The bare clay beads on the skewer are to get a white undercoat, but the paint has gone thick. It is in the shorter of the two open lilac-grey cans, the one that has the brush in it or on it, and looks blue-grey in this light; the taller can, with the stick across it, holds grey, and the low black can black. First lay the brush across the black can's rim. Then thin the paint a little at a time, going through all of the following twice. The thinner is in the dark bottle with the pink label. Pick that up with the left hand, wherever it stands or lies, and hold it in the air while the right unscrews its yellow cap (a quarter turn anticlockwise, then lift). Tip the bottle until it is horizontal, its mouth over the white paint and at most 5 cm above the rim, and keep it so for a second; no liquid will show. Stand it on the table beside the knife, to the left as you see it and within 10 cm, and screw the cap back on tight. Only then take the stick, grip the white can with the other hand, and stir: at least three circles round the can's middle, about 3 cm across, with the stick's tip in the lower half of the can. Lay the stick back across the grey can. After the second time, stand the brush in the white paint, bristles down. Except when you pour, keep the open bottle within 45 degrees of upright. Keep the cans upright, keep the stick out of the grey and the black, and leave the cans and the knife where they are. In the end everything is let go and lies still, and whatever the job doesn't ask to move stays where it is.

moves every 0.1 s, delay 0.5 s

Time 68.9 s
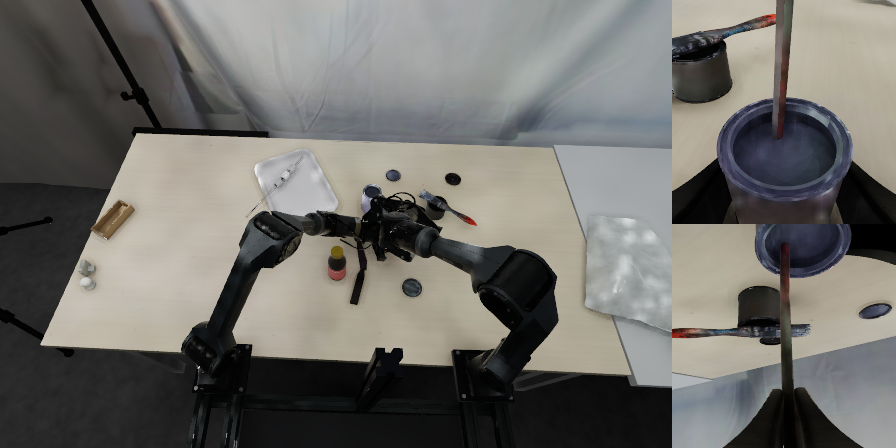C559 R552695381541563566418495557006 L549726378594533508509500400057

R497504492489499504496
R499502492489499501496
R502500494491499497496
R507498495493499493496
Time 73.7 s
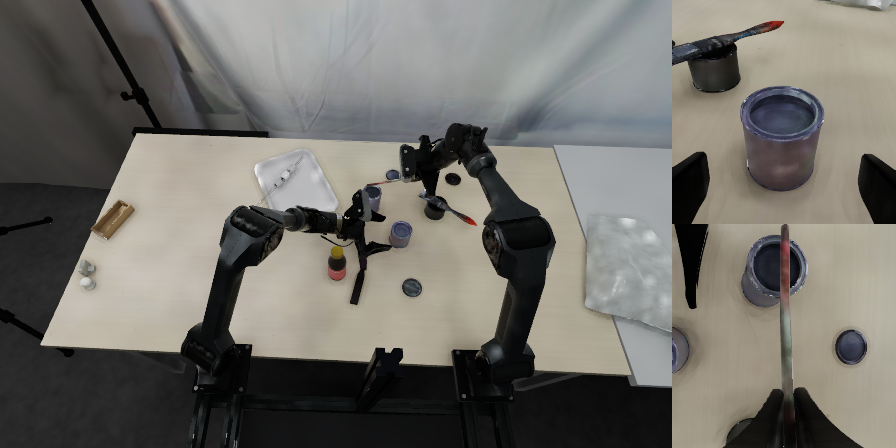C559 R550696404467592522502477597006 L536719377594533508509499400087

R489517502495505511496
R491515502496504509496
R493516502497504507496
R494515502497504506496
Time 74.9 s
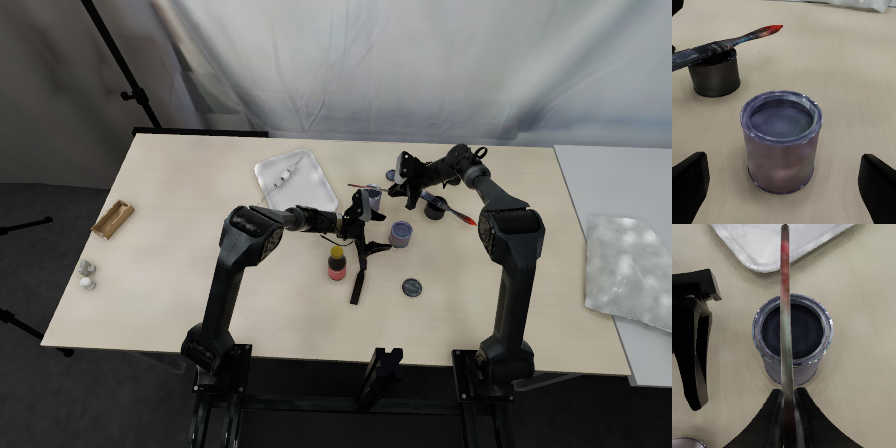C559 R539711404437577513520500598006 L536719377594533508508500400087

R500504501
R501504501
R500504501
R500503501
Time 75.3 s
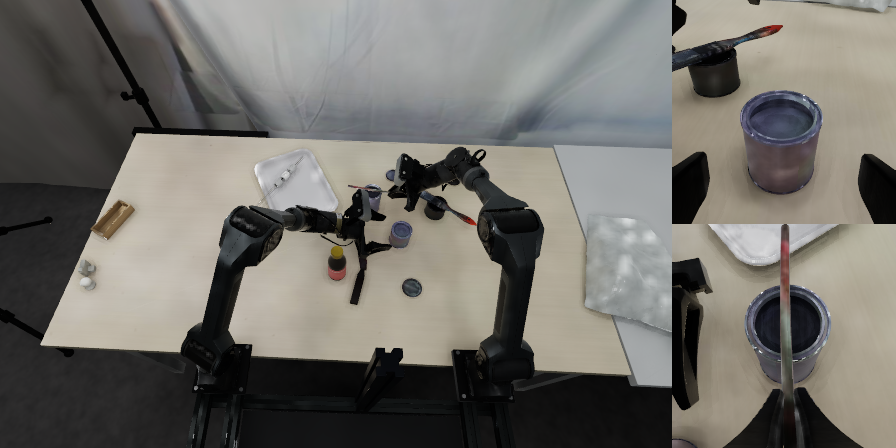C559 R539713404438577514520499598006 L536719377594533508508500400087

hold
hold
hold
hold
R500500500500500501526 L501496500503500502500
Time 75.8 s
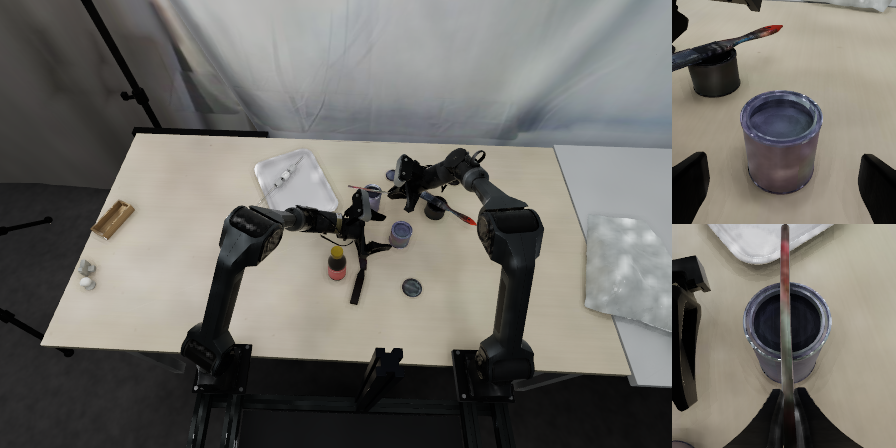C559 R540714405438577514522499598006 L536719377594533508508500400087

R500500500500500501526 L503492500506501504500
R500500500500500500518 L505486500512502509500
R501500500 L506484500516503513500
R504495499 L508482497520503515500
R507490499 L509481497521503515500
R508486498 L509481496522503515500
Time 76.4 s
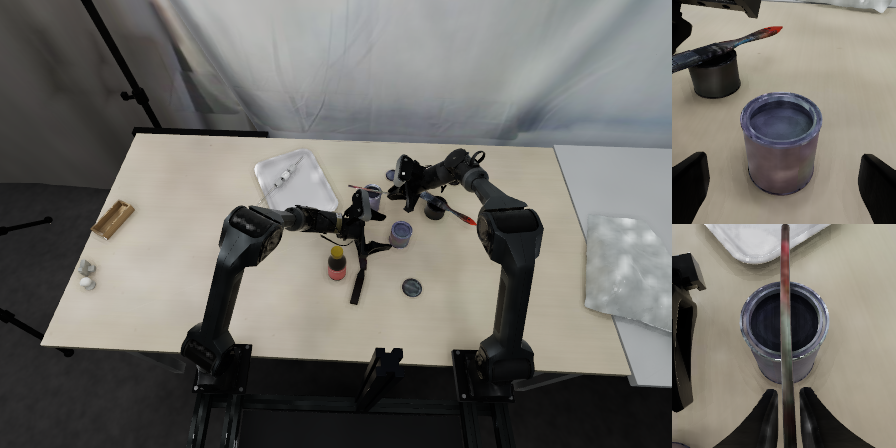C559 R539714405437576514522500598028 L536717377594533509508502400087

R508483497 L507483494522502515500
R507481496 L506486491523502515500
R507481497 L504489489523501515500
R504484497 L501495484522501516500
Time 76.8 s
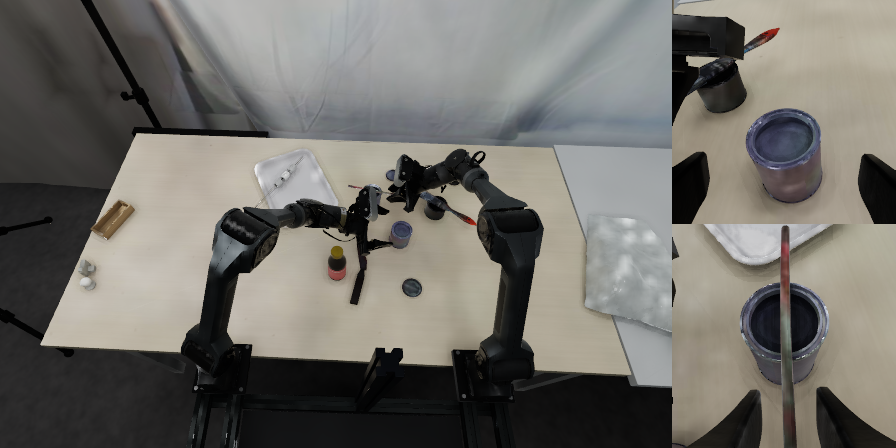C559 R540714405437576515522500597030 L537711376590543512503521402087

R502487498 L498499481522501517500
R501490499 L495502478522502517494
R500491499 L492503477522502517494
R500491499 L489505476521502518494
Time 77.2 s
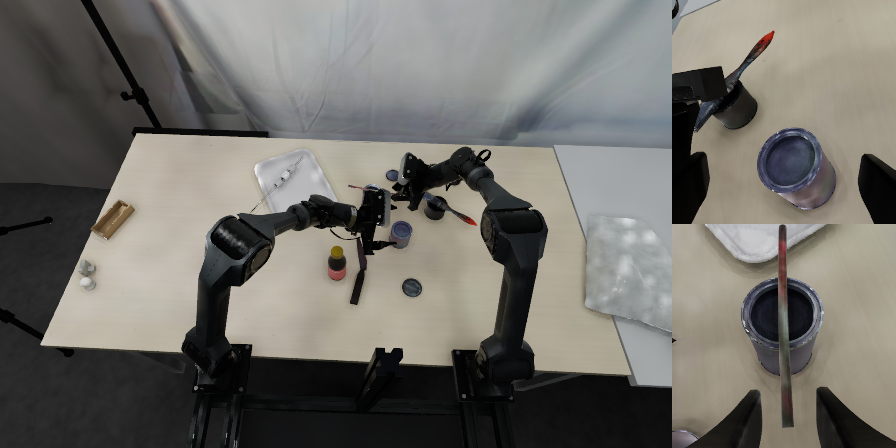C559 R542711404437577514523500597030 L539705373583551520494544411087

R500491499 L486506477520501518500
R500492500 L484506478520501518500
R500495500 L481506479520503519500
R500498500 L480506480520503519500
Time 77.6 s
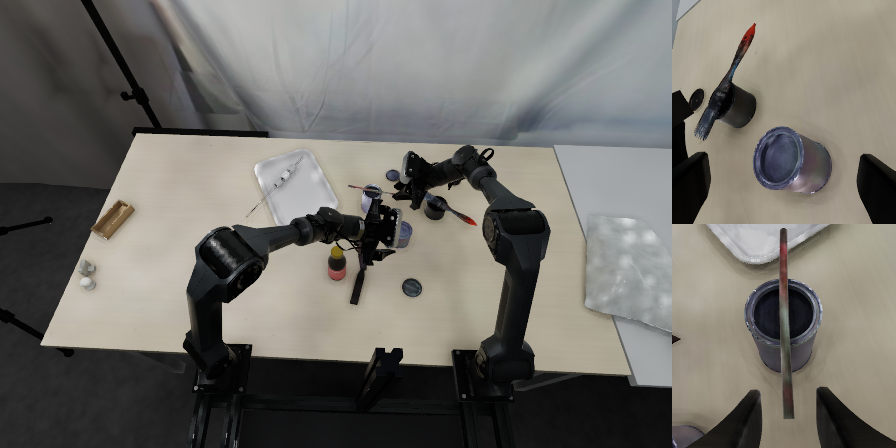C559 R543710404437577514523500597030 L538704365575559530481562424083

L478506481519504520500
L477507482518503520494
L475507483517503520494
L475507483516503521495
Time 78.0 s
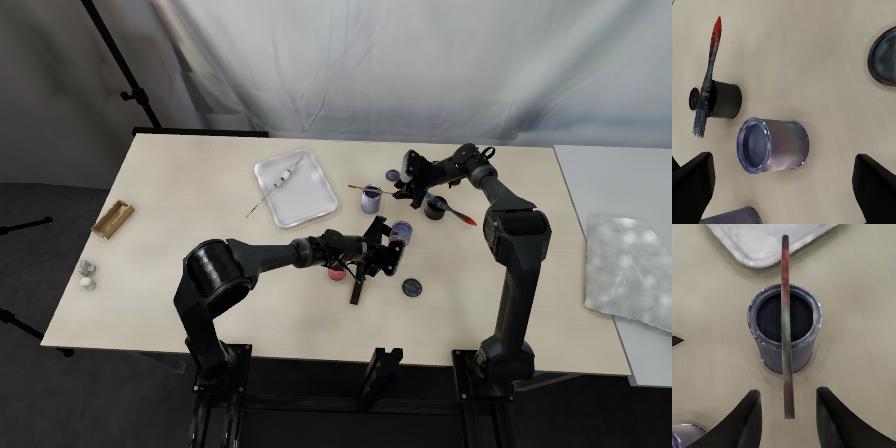C559 R543708404437577514522499598030 L533706356565565539466572439080

L474507484516503521500
L474507486516503522500
L473507487515503522500
L474506490515504522500
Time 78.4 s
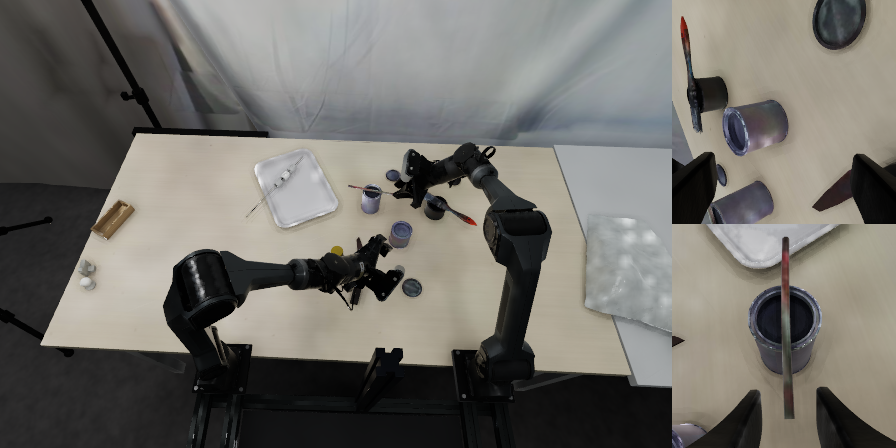C559 R543708404437577514522499598030 L526709349555568548447573457075

L474506491515505522500
L475505495515505522500
L476505498516505522500
L477505502516505523500
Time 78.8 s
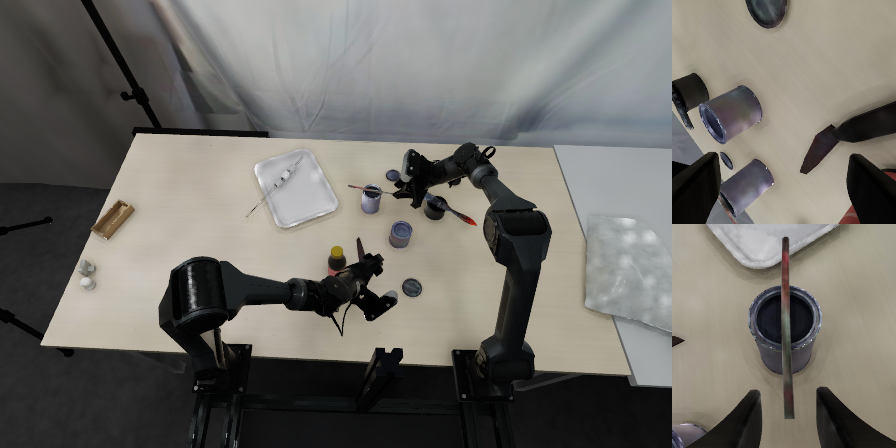C559 R543708404437577514522499598030 L519711343543570557429565473074

L477507504515505524500
L479507507515506525500
L481507508515506523500
L486505507512504518500
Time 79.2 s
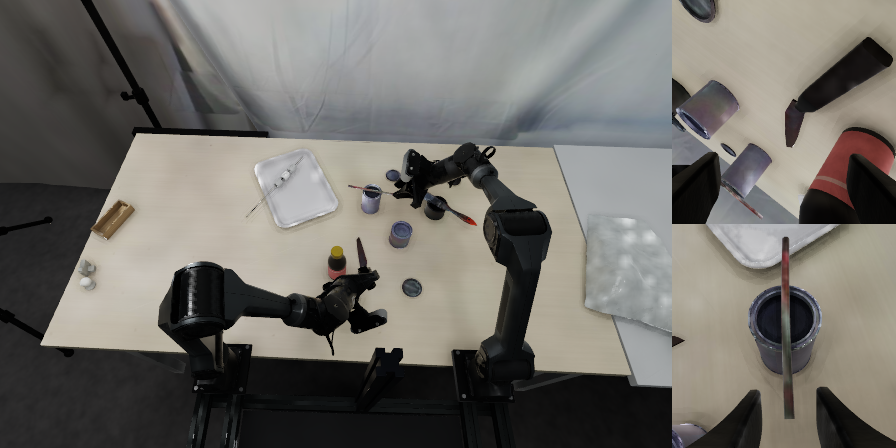C559 R543708404437577514522499598030 L512712340532569564415551487074

L488503507511504516500
L490502507511504515500
L490502507511504515500
L492501506509503512500
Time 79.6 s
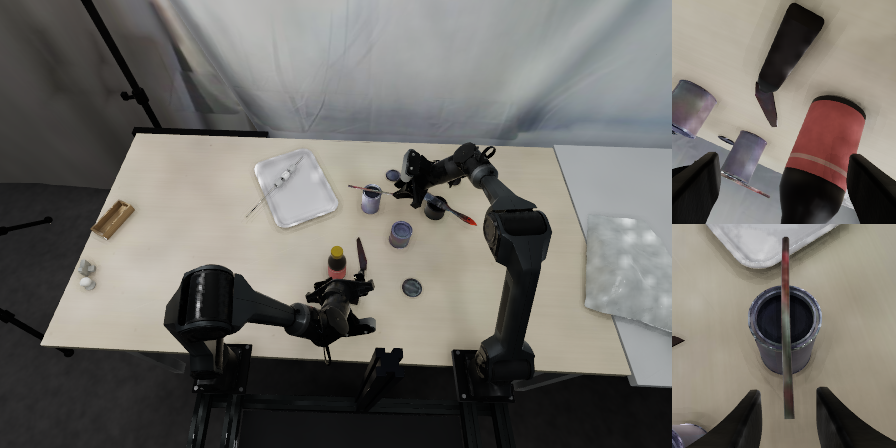C559 R543708404437577514522499598030 L505715341521566572405532499074

L493501506509503513500
L492501506510504514500
L492501506511504515500
L494500505509503511500
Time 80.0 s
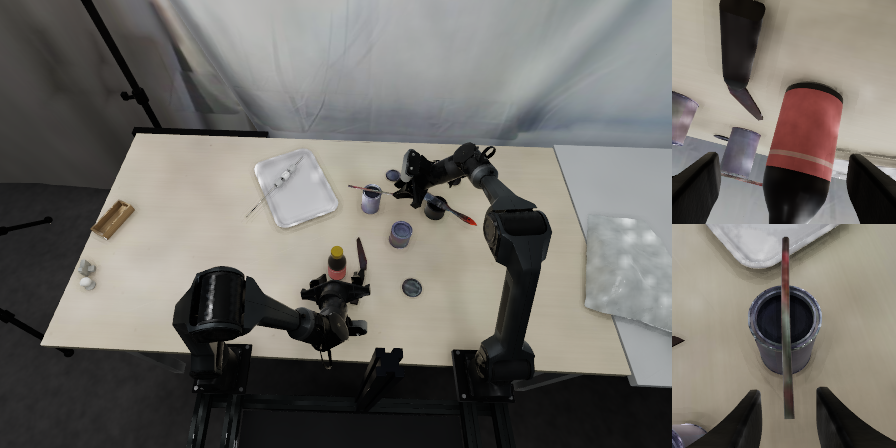C559 R543708404437577514522499598030 L502716343515563576402519504074

L497498503507502508500
L498498502505501505500
L499498502504501504500
L499498502504501504500
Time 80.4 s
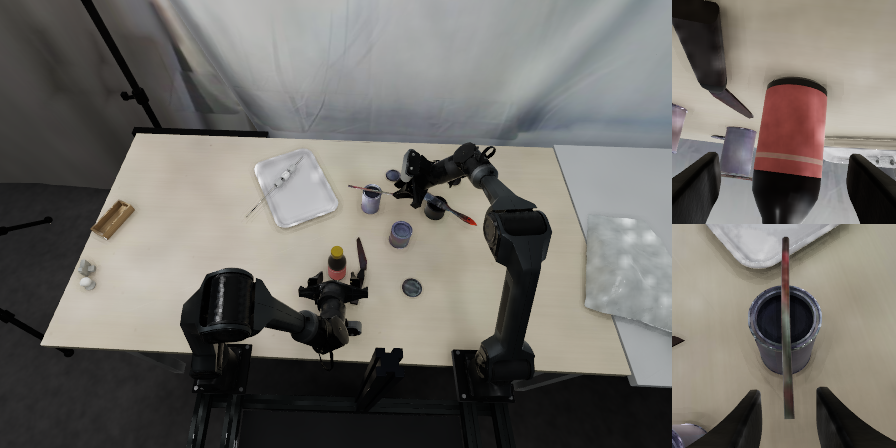C559 R543708404437577514522499598030 L500717344511559580401508508074

L499498502504501504500
L499498502504501503500
L500498501
hold
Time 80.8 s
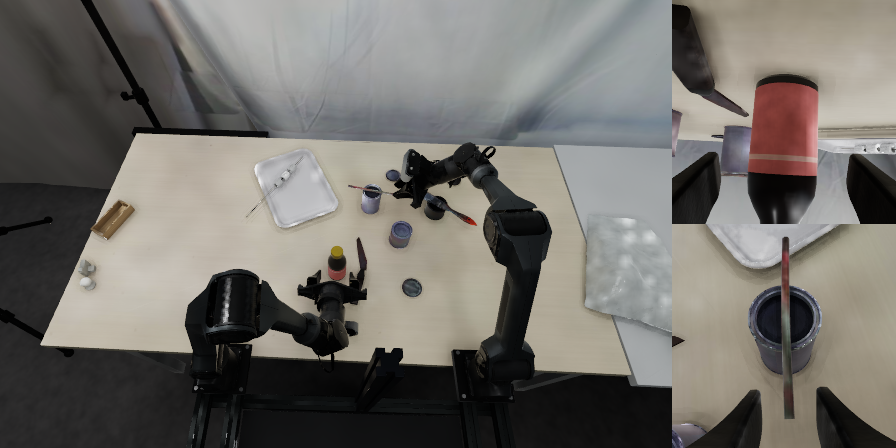C559 R543708404437577514522499598030 L500717345510558581401504510074

hold
hold
hold
L501507509
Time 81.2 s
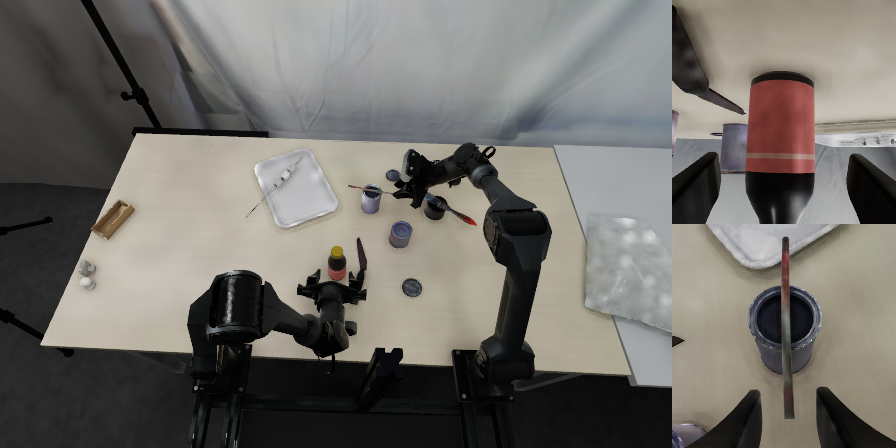C559 R543708404437577514522499598030 L499716345509555583401500511074

L503514518500501499500
L504517524
L504519526
L504517522
L505514518
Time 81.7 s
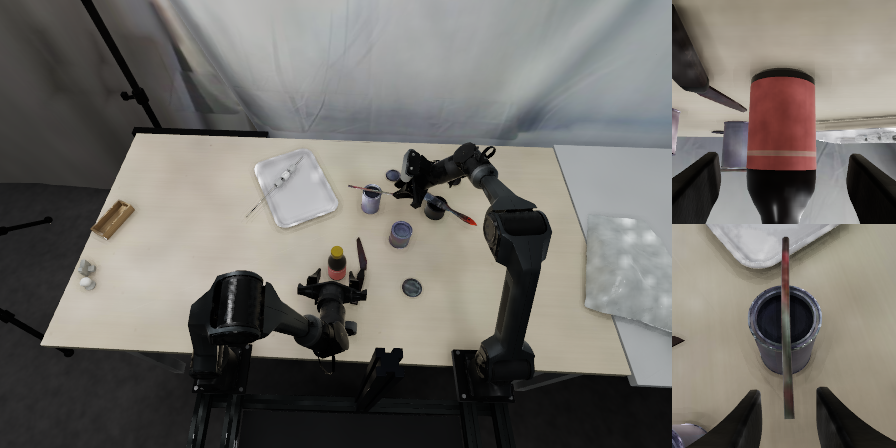C559 R543708404437577514522499598030 L500717345509554583401500512074

L505508511499500497500
L504504506499499497500
L503502503498499497500
L502501502498499498500
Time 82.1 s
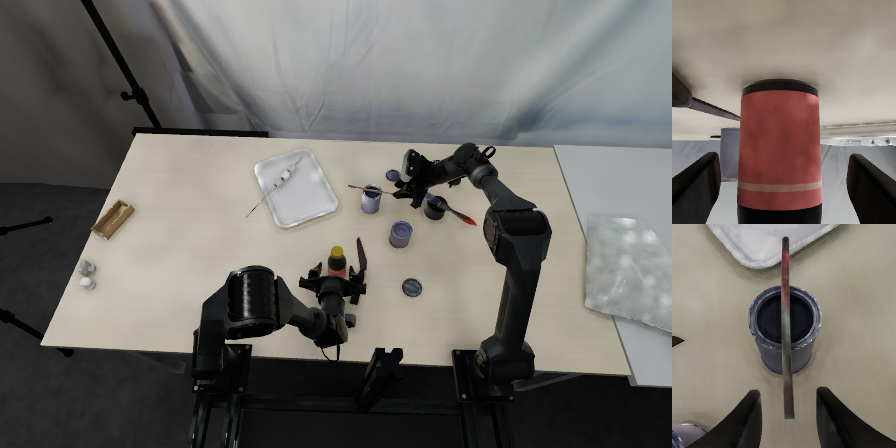C559 R543708404437577514522499598030 L500722353510554584401498512074

L503501502
L503501502
L502501501
hold
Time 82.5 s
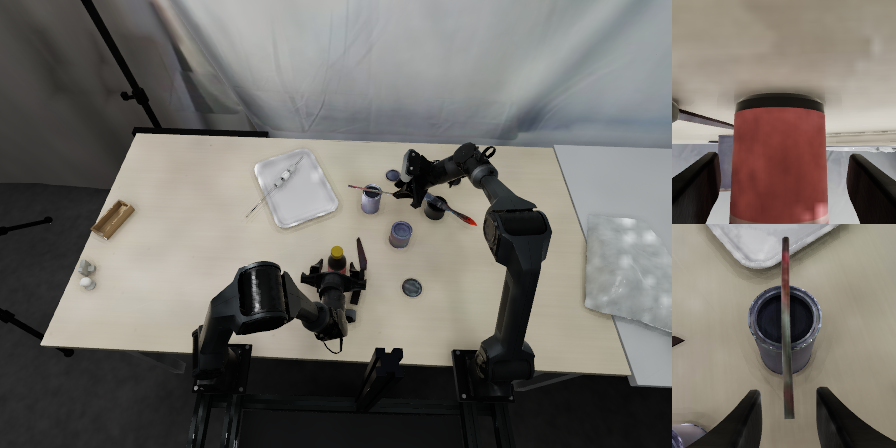C559 R543708404437577514522499598030 L501724355510553584401499513074

L500500500499500500460
L500500500500500500460
L500499500500500500460
L500499500500499499460
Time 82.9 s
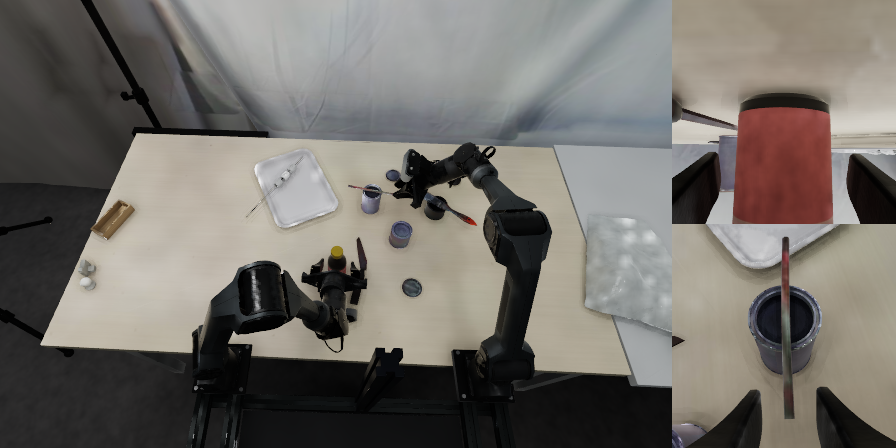C559 R543708404437577514522499598030 L501724356511554583401500512074

L500499500500500500460
L500499500500500499460
R500488500
R500477499
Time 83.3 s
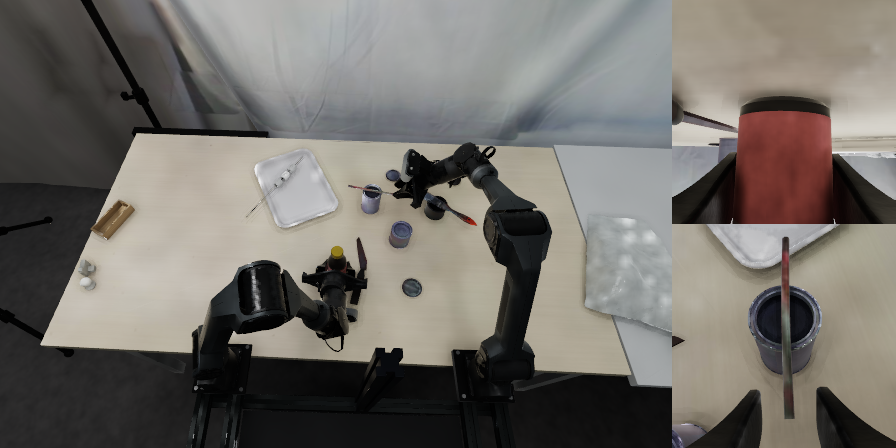C559 R543708404437577514522499598030 L501724356511555583401501512049

R496469494499504499500
R491468488498508497500
R484475479496514495500
R479484471494519494500
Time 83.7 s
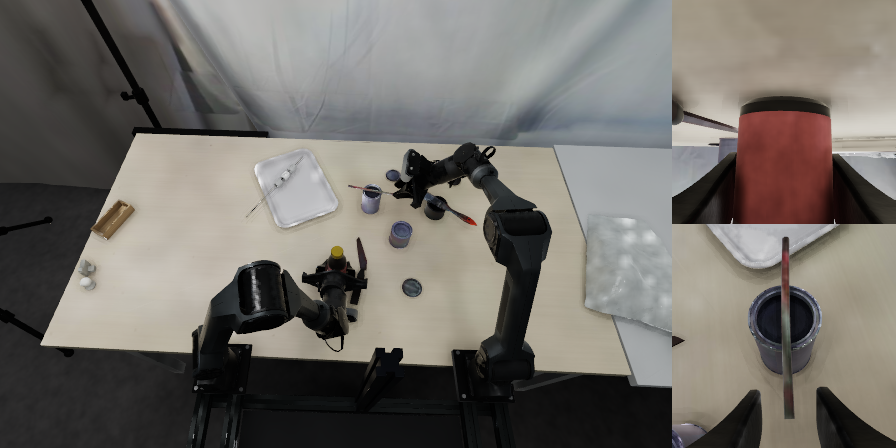C559 R543708404437577514522500598030 L501724356511555583401501512049

R478488468493522494509
R480488467493522495509
R487492479495516497500
R488491478495516497507 L500491500
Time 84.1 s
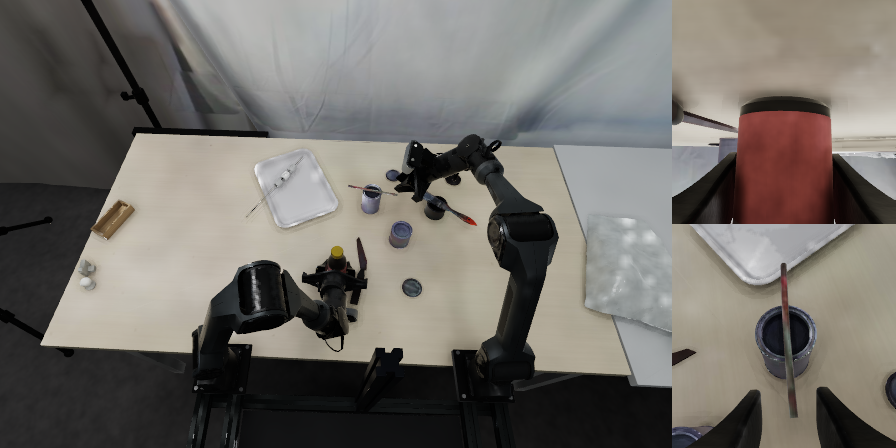C559 R541697401440578517529501596030 L501724356511555583401501512049

R487490475494517496507 L499482500
R490492480495514497500 L499483500
R488492477496515497507 L497480500502500502490
R487492473496517497507 L497478500502499503490
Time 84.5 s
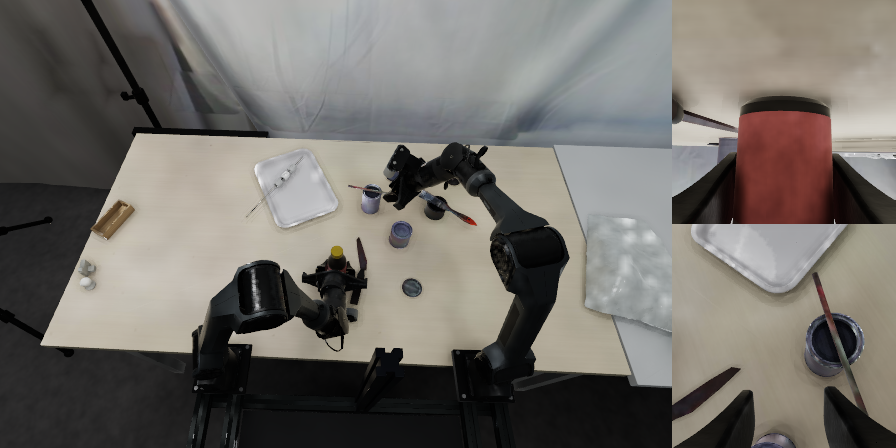C559 R534692389449583522549507587038 L501724356511555583401501512049

R485491467495521497508 L497481496504501506490
R483490464495521498505 L498487492505503509490
R483490464496522498505 L500490489507505510490
R484491464496522498500 L499492488507506511490
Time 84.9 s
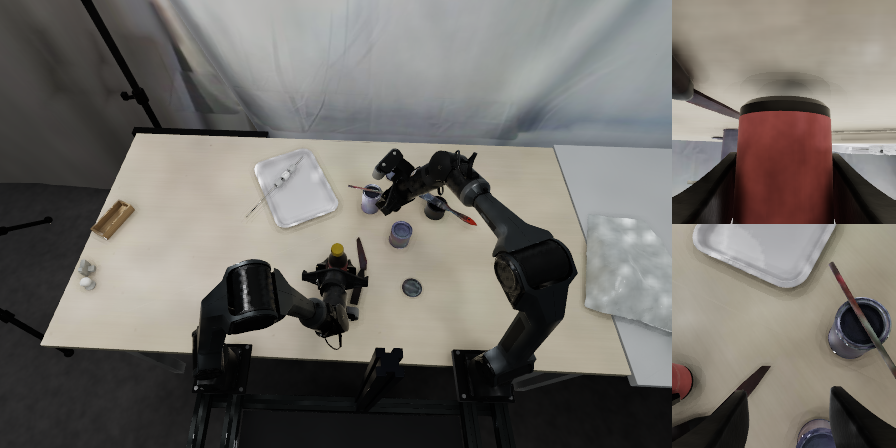C559 R530688382455586524561510578048 L502720355512555582401503513049

R485491463496522498500 L503489492507505509490
R487492462495521498500 L507486495506504508490
R488494463496520498500 L510484498505503506490
R490496467497518498500 L511483500504502503490
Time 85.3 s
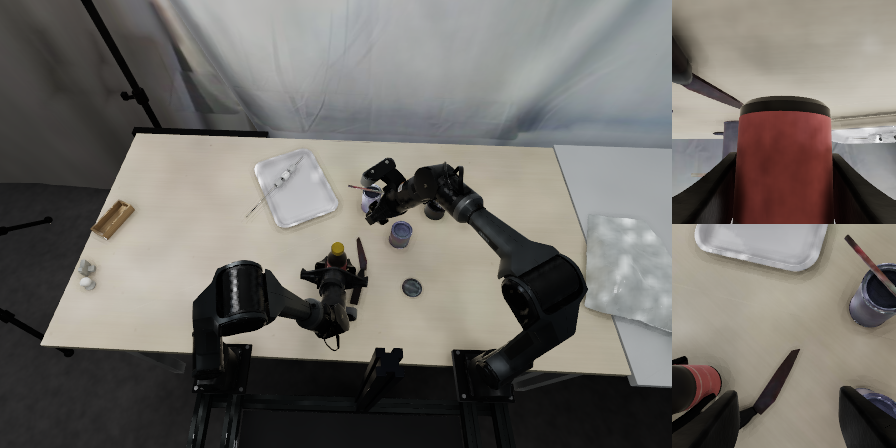C559 R524685369464589526577513562056 L502717353512554583401497516049

R493497475498514499500 L510484501504501502490
R495497480499512499500 L508485501504501501490
R495498484499510499500 L508486501503500501490
R495498486499508499500 L507487501503500501490
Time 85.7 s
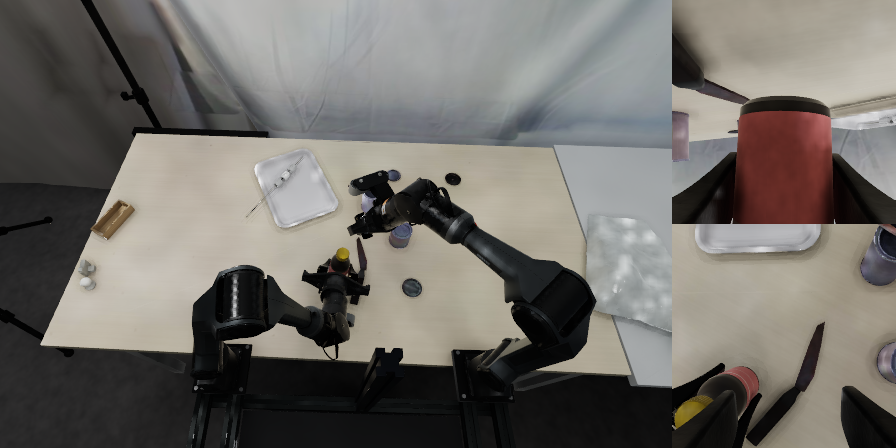C559 R518681357472592529590514541057 L503715351513552584403488522049

R495498489500507499500 L506488500503500501490
R496497493501504500500 L504490500503500501490
R497498495501503500500 L504490500503500501490
R497498495501503500500 L504489501503500501490
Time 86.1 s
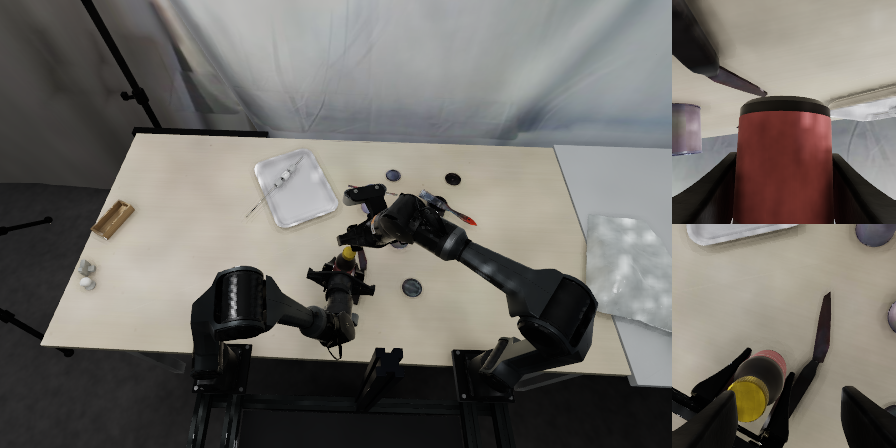C559 R516680349478593530595514527057 L506712351514552584404487524049

R497498493501504499500 L505488501503500501490
R496498492501504499500 L506488500503500501490
R496498494501504499500 L505489500503500500490
R497498497 L503490500503499500490
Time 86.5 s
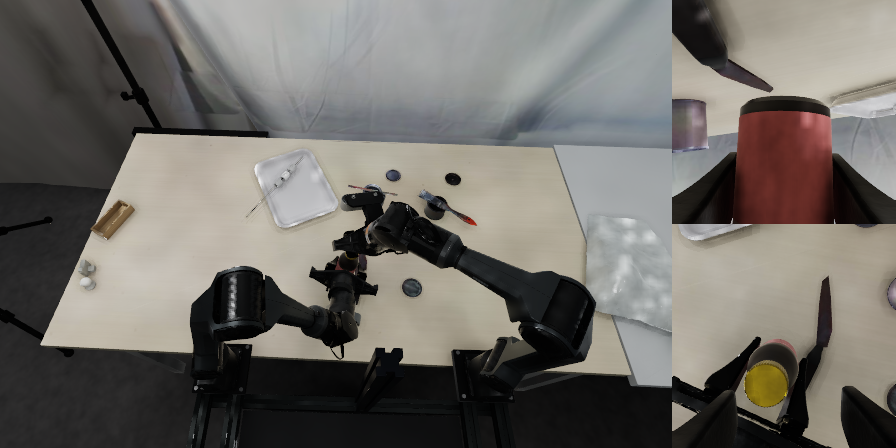C559 R514680345480593531597514521057 L507711351514552584404486525049

R498499500 L502492501503499500490
L502492501503499501490
L501492501503499501490
L501492501503499501490
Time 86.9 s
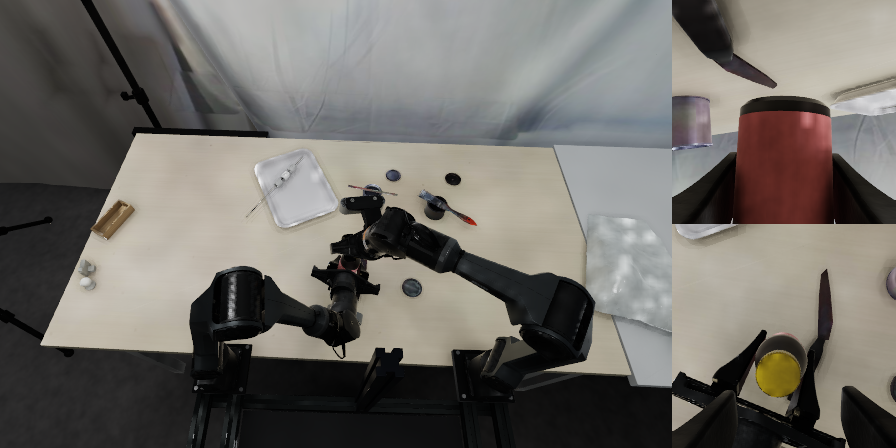C559 R514680343482593531598513516057 L509710351515552584404486525049

L500494500
L500497500
hold
hold
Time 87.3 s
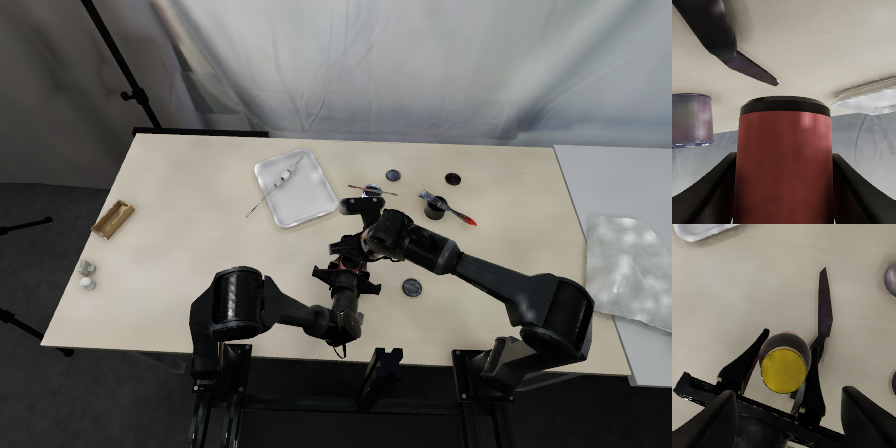C559 R513679343483593532598513515057 L509710351515551585404486525049

hold
hold
hold
hold
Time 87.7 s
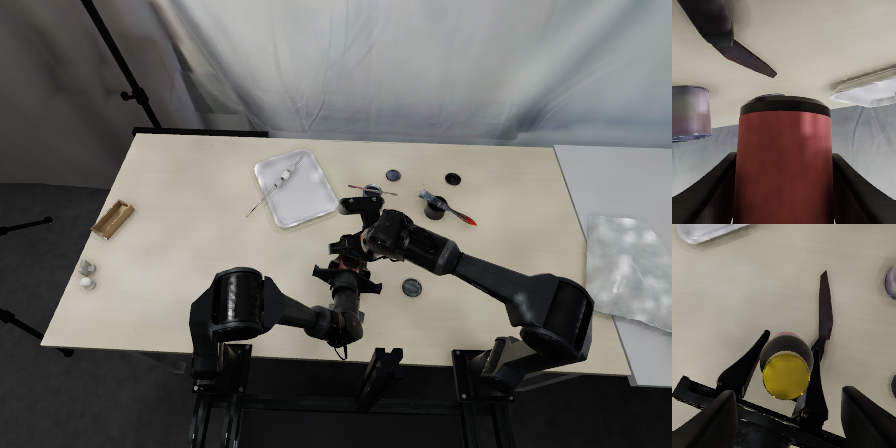C559 R513679343483593533598513516057 L509708351514549586404485524049

R498506503499499500500
R497513506498499499500
R495518508
R494520509498499500500
R495518507
R497516505
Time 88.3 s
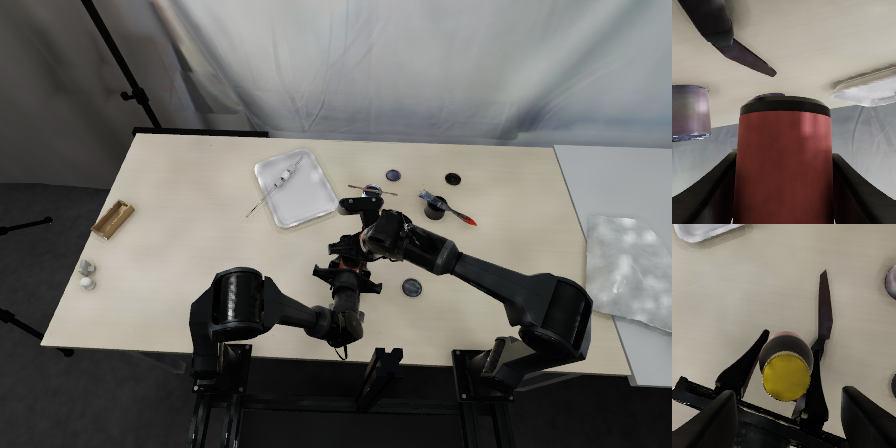C559 R513680343483593532598512516057 L509708351514549586404485524049

R498511503
R499506502
R499504501
R500503500
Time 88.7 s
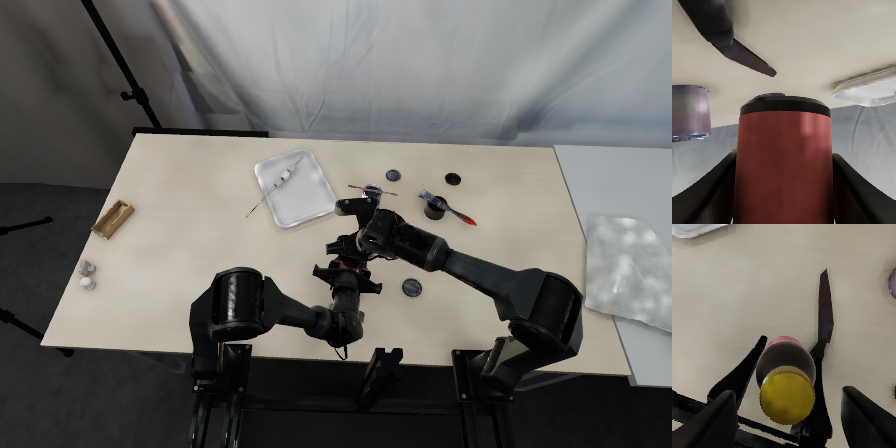C559 R512685345485594531598511516057 L509708351514549586404485524049

R500503500
R500503500
R500502500499499501460
R499501500500499501460
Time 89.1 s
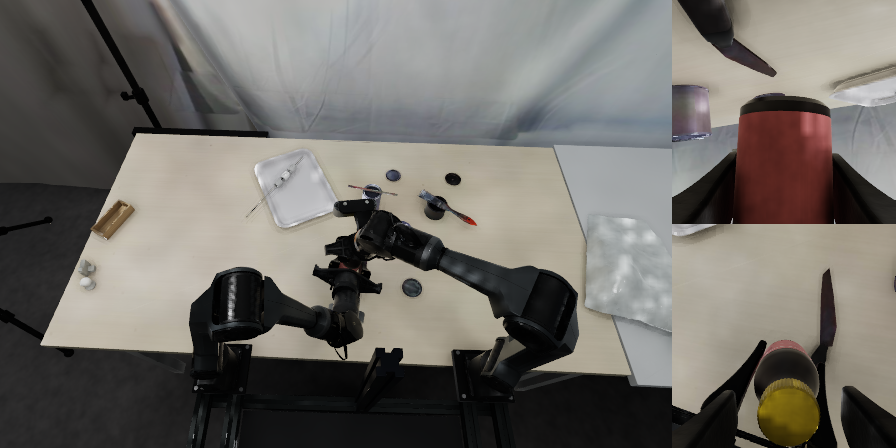C559 R511687346485594531598511516057 L509708351514549586404485524049

R500500500500500501460
R501500500500500500472
R501500500500500500472
R501500500500500500472
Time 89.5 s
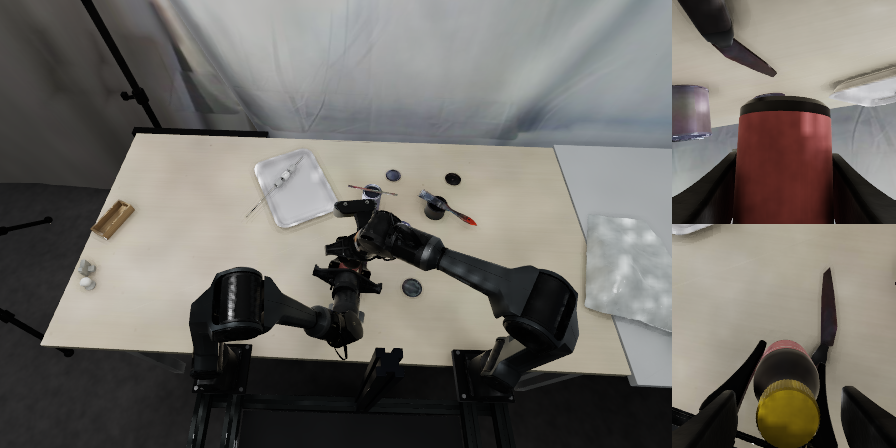C559 R511688346484594530598511516044 L509708351514549586404485524049

R501500500501492499490
R500500500502484499490
R500499500503478498490
R500499500504475498490
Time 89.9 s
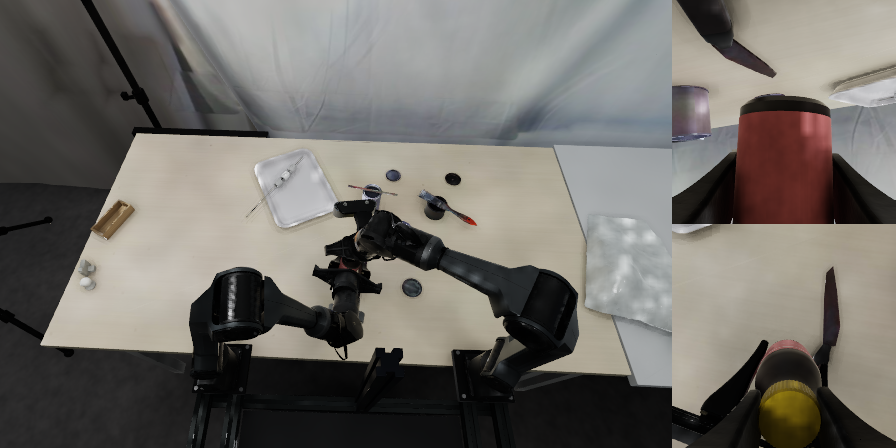C559 R511688346483594530598512517030 L509708351514550586404485524049

R500499500504475498490
R500499500504475498490
R500498500504475498490
R500499500504475498490
R499498500504474498490
